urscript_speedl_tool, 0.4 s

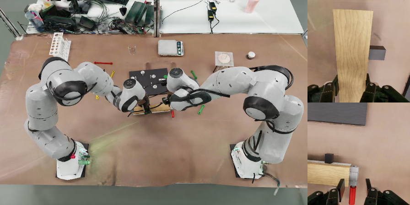R 118 1206 602, 2 100 1, 98 -2 22, 42. L -33 1256 589, 28 96 5, -16 0 99, 45. Camera 1286, 0 89 45, 100 0 0

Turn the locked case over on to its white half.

speedl(in_tool([-0.067, -0.006, 0.018, 0.01, -0.03, 0.13]), a=5) # right
rq_move(133) # right
speedl(in_tool([0.000, -0.001, 0.006, 0.01, 0.05, 0.01]), a=5) # left
rq_move(240) # left
